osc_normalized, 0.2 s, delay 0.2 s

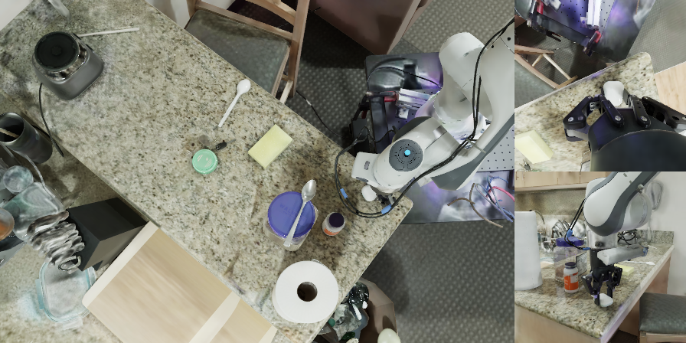R 265 251 21, -3 -2 -100, -40 92 -1, 45. Camera 601 573 1401, -1 -27 -96, -100 4 0

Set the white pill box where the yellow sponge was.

[-0.003, 0.001, 0.003, 0.008, -0.004, 0.003, 0.90]
